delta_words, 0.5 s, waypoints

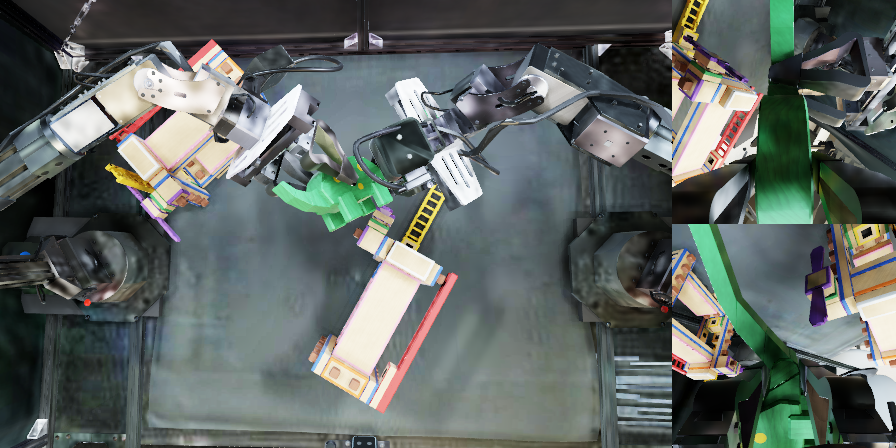R 27 566 117, -60 76 -26, 46 6 -89, 24. L -27 514 99, 78 52 -35, 62 -75 25, 34. Camera 862, -6 99 10, 100 6 0

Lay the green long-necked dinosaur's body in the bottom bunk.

R left 1 up 1 near 1 tipaway 0 open 23 L near 1 tipaway 0 close 34
